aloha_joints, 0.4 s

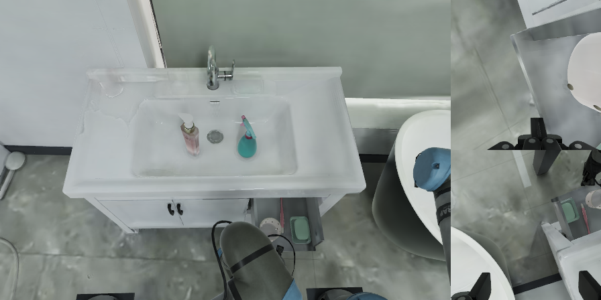R joints -105 -69 -120 -81 89 185, 291 -547 237, -1 0 -100, 35 94 0, 87. L joints -152 -172 -99 23 107 -128, 228 -231 -369, 44 -17 -88, 82 -32 47, 0. Camera 36 0 972, 46 -2 -89, -2 -100 1
[-2.662, -3.005, -1.723, 0.403, 1.861, -2.226, 0.00, -1.828, -1.202, -2.086, -1.410, 1.555, 3.235, 0.99]

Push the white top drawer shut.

[-2.621, -3.010, -1.688, 0.379, 1.854, -2.209, 0.00, -1.828, -1.202, -2.086, -1.410, 1.555, 3.235, 1.00]
